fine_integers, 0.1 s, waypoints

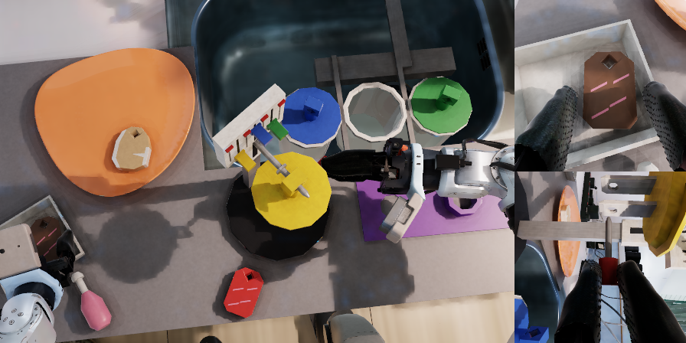R 317 -96 144, 36 93 -9, 4 8 100, 13. L 337 298 43, 70 0 -72, 1 -100 1, 51. Camera 163 45 803, 25 -7 -97, -28 -96 0
31710,-9567,14437,3983,21184,19374,1338,33743,29807,4291,29020,251,11824,5092

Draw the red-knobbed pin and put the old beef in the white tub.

31761,-9551,14453,3983,21187,19384,320,33138,30309,6567,29104,470,11908,5070
